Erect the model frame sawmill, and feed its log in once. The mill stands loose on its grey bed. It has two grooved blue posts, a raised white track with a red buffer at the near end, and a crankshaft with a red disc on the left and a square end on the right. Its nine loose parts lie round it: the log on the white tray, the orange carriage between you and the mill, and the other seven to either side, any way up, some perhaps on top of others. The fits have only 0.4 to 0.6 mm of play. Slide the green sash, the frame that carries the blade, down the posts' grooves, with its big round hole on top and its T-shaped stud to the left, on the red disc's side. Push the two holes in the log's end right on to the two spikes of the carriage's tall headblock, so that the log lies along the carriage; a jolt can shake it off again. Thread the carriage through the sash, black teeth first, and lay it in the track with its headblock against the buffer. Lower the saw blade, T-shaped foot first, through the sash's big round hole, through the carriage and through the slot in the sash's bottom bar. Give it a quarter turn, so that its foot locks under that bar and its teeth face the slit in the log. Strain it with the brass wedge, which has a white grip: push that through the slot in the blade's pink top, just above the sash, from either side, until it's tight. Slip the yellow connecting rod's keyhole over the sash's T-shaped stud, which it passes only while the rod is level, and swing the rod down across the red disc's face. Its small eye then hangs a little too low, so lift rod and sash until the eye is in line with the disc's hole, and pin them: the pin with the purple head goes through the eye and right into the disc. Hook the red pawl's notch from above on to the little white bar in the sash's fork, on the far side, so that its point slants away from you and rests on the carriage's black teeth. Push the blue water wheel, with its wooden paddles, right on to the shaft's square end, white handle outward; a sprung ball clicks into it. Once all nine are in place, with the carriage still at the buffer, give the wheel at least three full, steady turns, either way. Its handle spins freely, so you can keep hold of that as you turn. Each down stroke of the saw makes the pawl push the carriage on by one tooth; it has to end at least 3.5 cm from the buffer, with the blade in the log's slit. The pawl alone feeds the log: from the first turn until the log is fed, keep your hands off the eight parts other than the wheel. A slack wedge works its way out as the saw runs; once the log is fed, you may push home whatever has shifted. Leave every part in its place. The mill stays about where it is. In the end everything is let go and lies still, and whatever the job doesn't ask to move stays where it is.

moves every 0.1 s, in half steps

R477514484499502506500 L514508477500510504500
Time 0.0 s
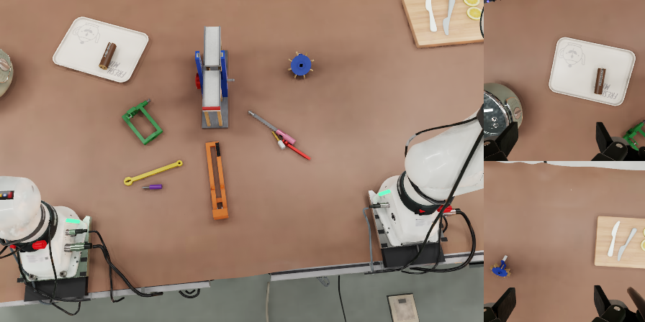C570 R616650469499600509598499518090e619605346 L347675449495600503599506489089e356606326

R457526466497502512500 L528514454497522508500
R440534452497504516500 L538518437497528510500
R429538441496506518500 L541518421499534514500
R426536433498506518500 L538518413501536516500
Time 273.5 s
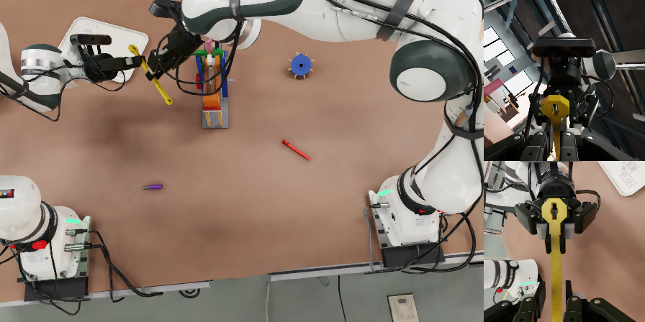C570 R438702383431566470545571554027e578617345 L432697394589457487457428445012e353623350

hold
hold
R519480510
R541462518
R564440528502498500500 L500470500
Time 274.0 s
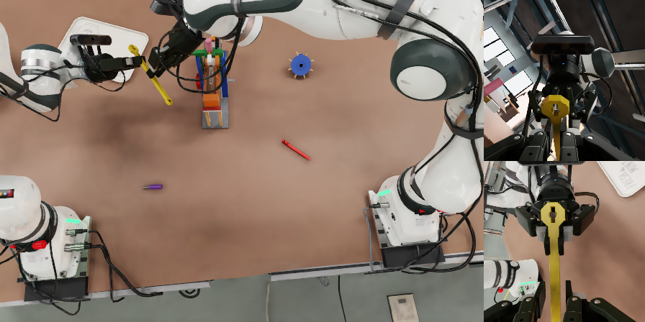C570 R439700385431566470544572554027e579617345 L432697394589457487457428445012e353622350

R584424530504494498500 L500440500
R598426531508490499500 L504436502498506504490
R604438527510486497500 L508438505491510509490
R604454523510486497500 L511450507489514513490
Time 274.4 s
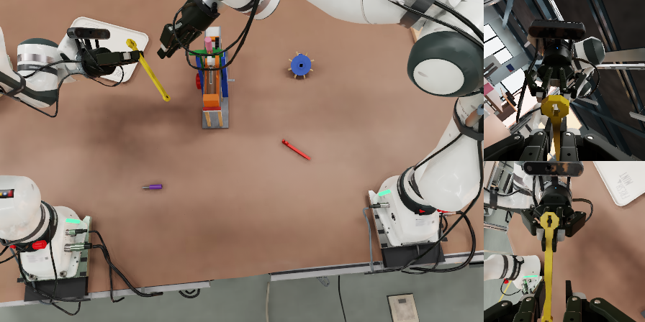C570 R448690392431565468541571558027e585613344 L432692394589457485456428446012e353620347

R604472525510486495500 L513474509484518517490
R604486529510484497500 L517496512482522520490
R601494533510484497500 L519514514480524524490
R599504537510484497500 L519526516482528526490
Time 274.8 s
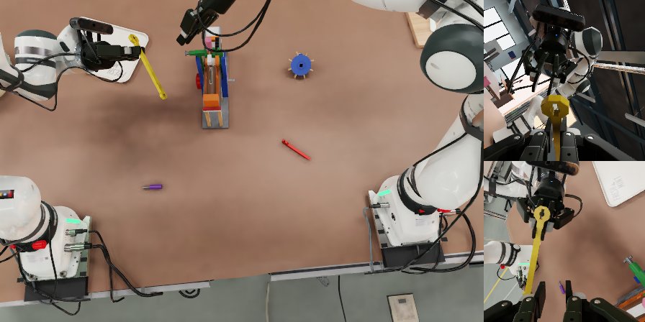C570 R462686399435567465535568565027e591610344 L434689395590462480457420457012e355618345

R597512541510484497500 L515536517481530528490
R593516538510484497500 L512542521481530528490
R589522540508484497500 L510550525481528528490
R587526542508484497500 L508558527481528528490
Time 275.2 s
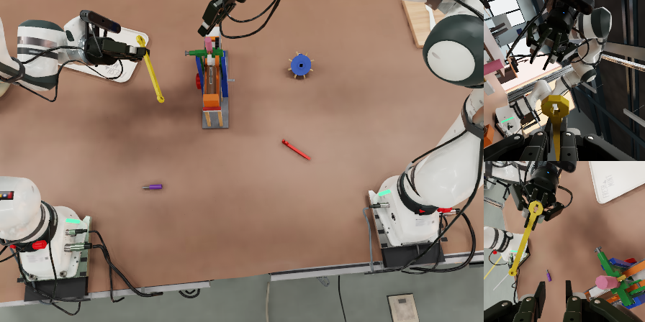C570 R475688408438569463529564571027e593610347 L436693396592470473463412470012e356619346

R581530541508484499500 L508562527481526528490
R576536545508482499500 L508568527481526530490
R572542549506480499500 L509570529481526532490
R566544550506480499500 L509568529483524533490
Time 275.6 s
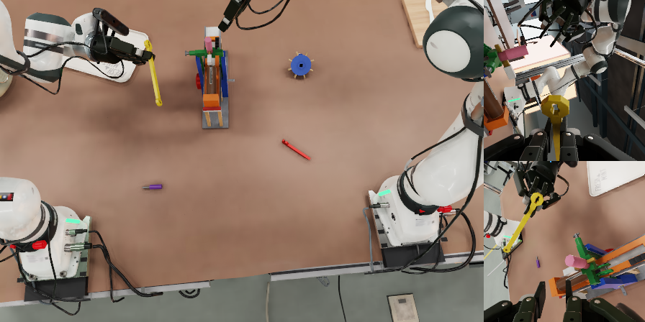C570 R487692415442571460522562575027e595611350 L438701398591479465471406482012e357623350

R541530536504486498500 L519574532481526538490
R518518522502492498500 L525582534478526542490
R501506506 L519566530483522535490
R496500498 L525560530485518531490
